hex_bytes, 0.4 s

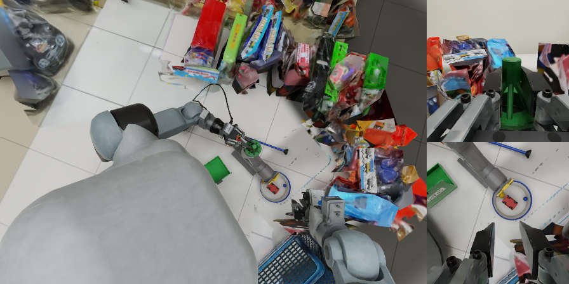R 279 758 -74, 0 97 26, 100 0 1, 27. L 162 882 127, 85 -13 -51, -52 -1 -86, 18. Camera 1191, 0 99 16, 100 0 0

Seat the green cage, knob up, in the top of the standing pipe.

800800800800800800BC27B38007EE800800800FFF
